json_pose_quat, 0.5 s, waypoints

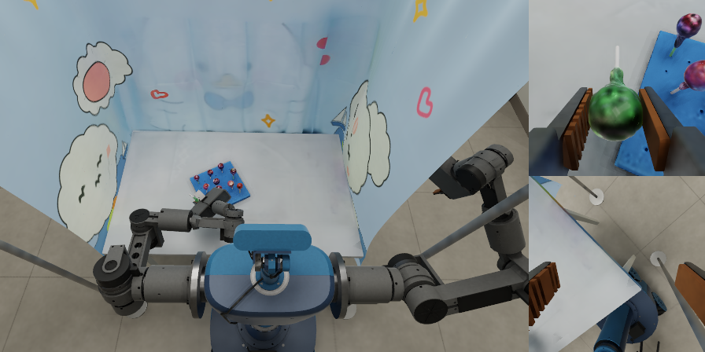R 300 -494 382, 30 1 -95, -67 -71 -22, 68. L 369 263 101, 47 55 -69, 77 -64 2, 26. Camera -174 26 1229, 50 -2 -86, 0 -100 2
{"right": {"position": [0.300, -0.494, 0.382], "rotation": [0.063, -0.913, 0.378, -0.140], "gripper": 0.068}, "left": {"position": [0.369, 0.263, 0.101], "rotation": [0.159, -0.830, -0.393, -0.361], "gripper": 0.026}}

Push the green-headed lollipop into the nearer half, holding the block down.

{"left": {"position": [0.375, 0.251, 0.101], "rotation": [0.118, -0.847, -0.436, -0.280], "gripper": 0.009}}
